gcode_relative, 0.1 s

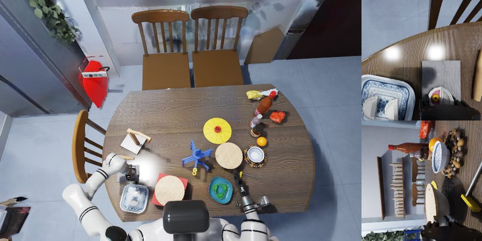R 285 -311 66, 97 20 -11, -11 -3 -99, 18. L 322 292 31, 1 0 -100, 100 -3 1, 51. Camera 71 -10 1302, 42 -1 -91, -5 -100 -2

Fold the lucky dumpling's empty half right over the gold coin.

T1 G91 G1 X0.0 Y0.0 Z0.0 A0.0 B0.0 C0.0 S17.7
T2 G91 G1 X-0.9 Y0.1 Z6.4 A0.1 B0.4 C0.3 S46.2
